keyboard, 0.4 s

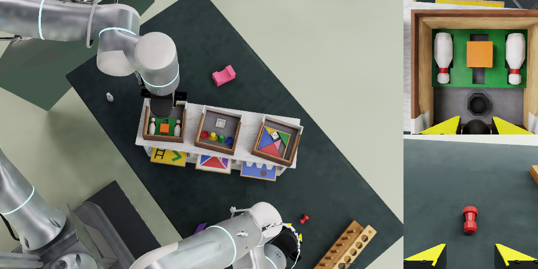R 305 1487 102, 55 67 50, 68 -1 -73, 38. L -112 1297 489, 0 100 0, -100 0 9, 21. Camera 1533, 0 96 29, 100 0 0

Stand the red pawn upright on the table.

R> d6 f2 w6 x8 L> a1 f7 s1 x21
